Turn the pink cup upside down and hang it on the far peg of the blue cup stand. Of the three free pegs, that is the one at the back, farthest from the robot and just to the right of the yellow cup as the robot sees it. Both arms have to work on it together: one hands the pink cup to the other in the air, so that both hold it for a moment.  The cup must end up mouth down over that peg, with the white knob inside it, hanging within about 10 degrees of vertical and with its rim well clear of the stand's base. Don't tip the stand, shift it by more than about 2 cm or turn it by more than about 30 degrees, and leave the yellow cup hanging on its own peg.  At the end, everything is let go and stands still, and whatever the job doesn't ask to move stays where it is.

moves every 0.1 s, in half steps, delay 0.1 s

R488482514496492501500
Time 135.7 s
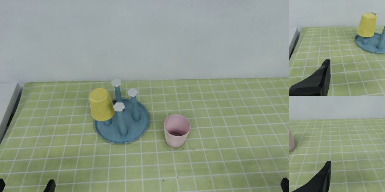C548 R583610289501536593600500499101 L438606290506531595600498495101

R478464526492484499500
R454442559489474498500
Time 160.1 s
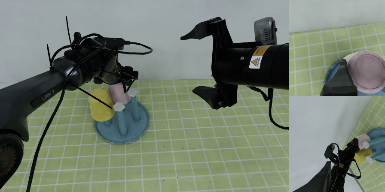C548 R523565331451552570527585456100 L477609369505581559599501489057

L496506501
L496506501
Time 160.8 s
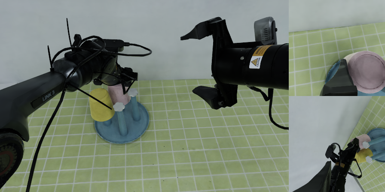C548 R523565331451552570527585456100 L477610369506581559599501490057

hold
hold
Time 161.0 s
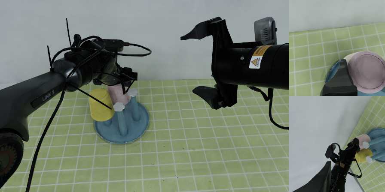C548 R523565331451552570527585456100 L477610369506580559599501490057

hold
hold
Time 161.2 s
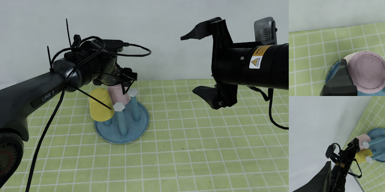C548 R523565331451552570527585456100 L477610369505580559599501490057

hold
L502500500498500500514
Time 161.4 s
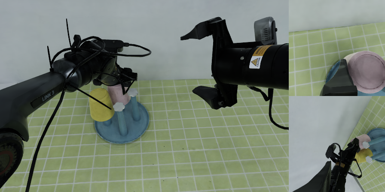C548 R523565331451552570527585456100 L477610369505581559599501490057

L502498500498500500511
L500498500498500500508
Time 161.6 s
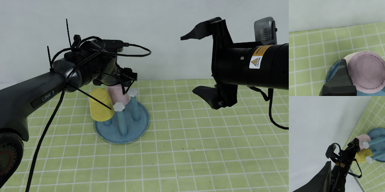C548 R523565331451552570527585456100 L477610369505581559599501490063

hold
hold
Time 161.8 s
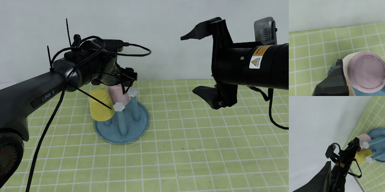C548 R523565331451552570527585456100 L477610369505581559599501490067

hold
L499486496
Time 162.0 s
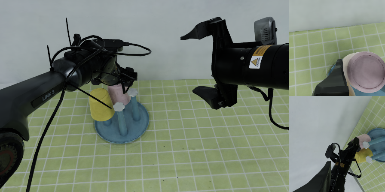C548 R523565331451552570527585456100 L477610369505581559599501490067

L499472494
L499436482508500499500
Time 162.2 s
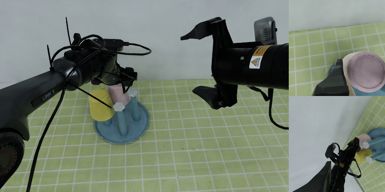C548 R523565331451552570527585456100 L476609369505581558599501490067

L499402472516502499500
L497386462520502498500
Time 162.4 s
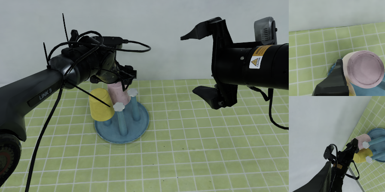C548 R523565331451552570527585456100 L476605368505581559600501490067

L498394456518502499500
L498424458512500500500
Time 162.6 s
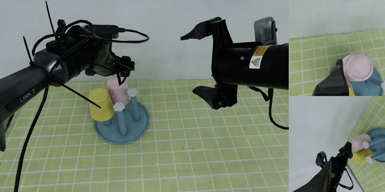C548 R523565331451552570527585456100 L476595366506577564599500490067

L498448464508500501500
L500474476
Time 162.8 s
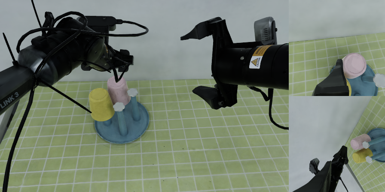C548 R523565331451552570527585456100 L476588363507574567599500490067

L499490486
L501498492
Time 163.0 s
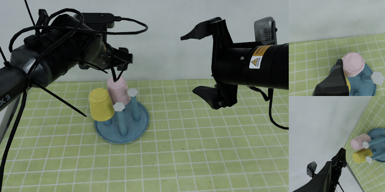C548 R523565331451552570527585456100 L475586362507573568600500490067

L501500494
L501500494
L501498494
